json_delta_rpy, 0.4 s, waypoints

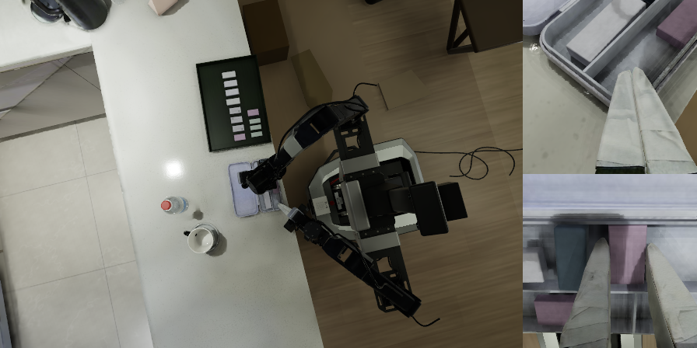R 369 -184 18, 27 -1 -96, -3 -100 0, 21. L 315 -57 21, 56 -72 -41, -79 -62 0, 0. Camera 389 -92 1234, -2 -9 -100, -97 23 0

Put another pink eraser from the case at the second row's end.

{"right": {"position": {"x": 0.2, "y": -9.4, "z": 25.4}, "rotation": {"roll": 0.2, "pitch": 0.5, "yaw": 0.0}, "grip": 0.15}, "left": {"position": {"x": -3.2, "y": 2.8, "z": -7.8}, "rotation": {"roll": 1.2, "pitch": 1.1, "yaw": -0.5}}}
